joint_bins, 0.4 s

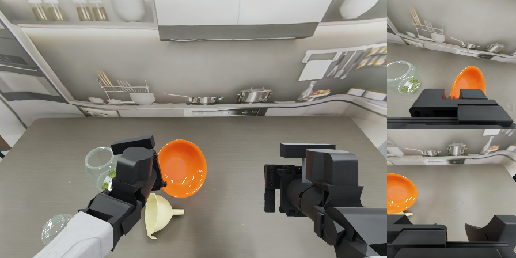R joints -1 73 71 -41 1 0, 338 -230 222, 73 -2 -68, -3 -100 0, 74. L joints -21 90 66 -4 -15 -20, 442 88 183, 88 -5 -46, 4 -98 18, 5. Camera 94 -16 694, 72 0 -69, -1 -100 0

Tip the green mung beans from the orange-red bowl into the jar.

128 128 128 128 128 128 255 121 153 150 107 149 104 0
